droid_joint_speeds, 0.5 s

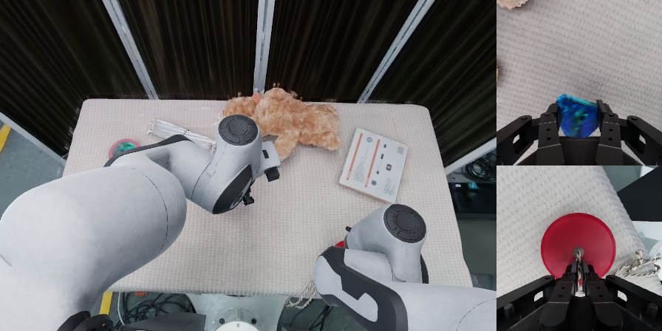R joints 2 -6 1 -169 2 161 71, 318 -238 73, -4 1 -100, -90 43 4, 5. L joints -18 9 -6 -140 1 148 -5, 446 52 109, -1 0 -100, -90 -44 1, 39. Camera 192 6 911, 38 4 -93, 13 -99 1

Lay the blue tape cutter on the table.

[0.00, 0.31, -0.02, 0.04, 0.00, 0.28, 0.02, 1.00, 0.00, 0.10, 0.01, 0.01, 0.02, 0.09, -0.01, 1.00]
